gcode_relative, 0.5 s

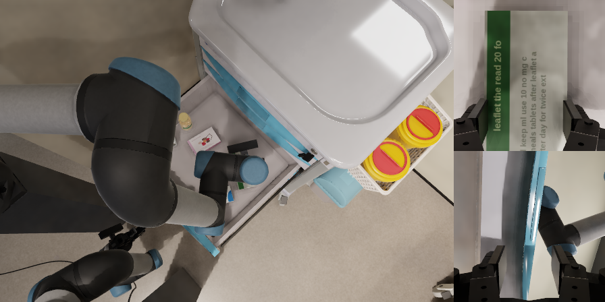R 118 21 -433, 75 -12 65, -64 11 76, 36. L 538 -71 -353, 11 23 -97, 87 -49 -1, 53. Camera 350 -197 755, 16 17 -97, 73 -68 0

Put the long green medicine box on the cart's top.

T1 G91 G1 X0.0 Y0.0 Z0.0 A0.0 B0.0 C0.0 S35.8
T2 G91 G1 X-0.5 Y0.0 Z11.3 A0.1 B0.1 C0.0 S12.4
